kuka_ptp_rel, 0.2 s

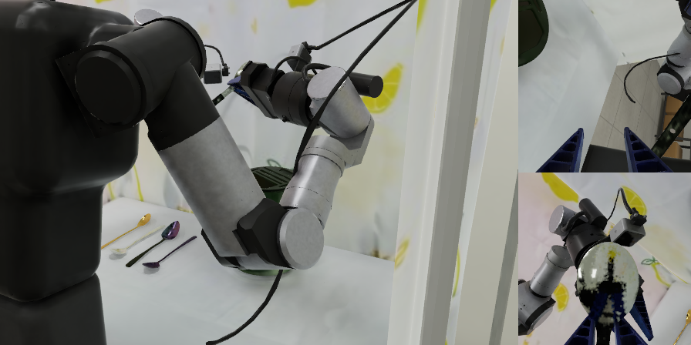R joints -20 -27 -19 -115 -104 72 -90, 402 -100 420, 43 90 3, 60 -26 -76, 17. L joints -80 38 -46 -51 126 91 104, 400 -21 332, -34 -79 -52, -51 -31 80, 36. Camera -531 -649 634, 83 44 -34, 47 -88 0

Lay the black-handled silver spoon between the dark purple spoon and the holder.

R: PTP_REL {A1 0.37, A2 2.18, A3 -0.43, A4 2.82, A5 -4.19, A6 2.11, A7 -3.52}
R: GRIP(0.0)
L: PTP_REL {A1 0.48, A2 0.23, A3 1.78, A4 -1.41, A5 2.39, A6 1.39, A7 0.58}
L: GRIP(36.3)
